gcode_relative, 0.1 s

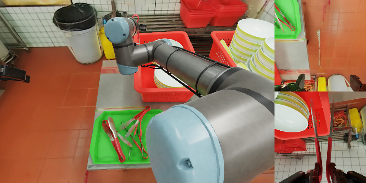R 759 -29 392, 89 -21 -41, 22 98 -2, 25. L 374 364 424, 49 -1 -87, 0 100 -1, 88. Camera 77 -17 745, 60 -2 -80, -3 -100 0

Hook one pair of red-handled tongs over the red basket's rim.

T1 G91 G1 X-0.1 Y-0.2 Z-15.5 A0.1 B-0.2 C0.0 S0.0
